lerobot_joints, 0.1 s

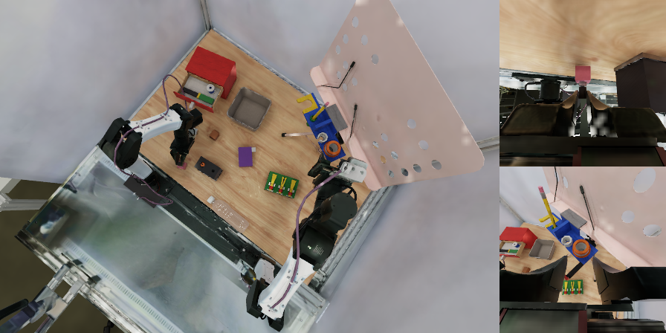R joints 7 83 107 -38 -10 -2, 411 -226 434, 93 28 -25, 29 -96 0, 53. L joints -7 98 57 -74 12 -24, 141 238 59, -45 -17 -88, 35 -94 0, 15. Camera 170 -107 1087, 13 8 -99, 60 -80 1
{"right_j1.pos": 7.4, "right_j2.pos": 83.2, "right_j3.pos": 106.9, "right_j4.pos": -37.8, "right_j5.pos": -9.7, "right_j6.pos": -2.1, "right_grip.pos": 58, "left_j1.pos": -6.9, "left_j2.pos": 98.2, "left_j3.pos": 56.6, "left_j4.pos": -74.2, "left_j5.pos": 12.5, "left_j6.pos": -24.0, "left_grip.pos": 17}

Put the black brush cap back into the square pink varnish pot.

{"right_j1.pos": 7.4, "right_j2.pos": 83.2, "right_j3.pos": 106.9, "right_j4.pos": -37.8, "right_j5.pos": -9.7, "right_j6.pos": -2.1, "right_grip.pos": 57, "left_j1.pos": -6.9, "left_j2.pos": 98.6, "left_j3.pos": 56.1, "left_j4.pos": -73.1, "left_j5.pos": 12.6, "left_j6.pos": -24.0, "left_grip.pos": 0}
